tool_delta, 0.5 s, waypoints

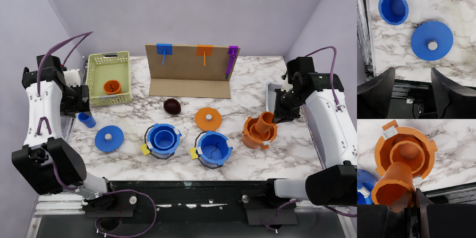R 357 641 362, 8 95 29, 97 -1 -23, 8. L -366 653 393, -6 94 33, 99 1 15, 56. Camera 852, 0 87 49, 100 0 0

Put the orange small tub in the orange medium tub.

R510509507502503498492 L500500500500500500501
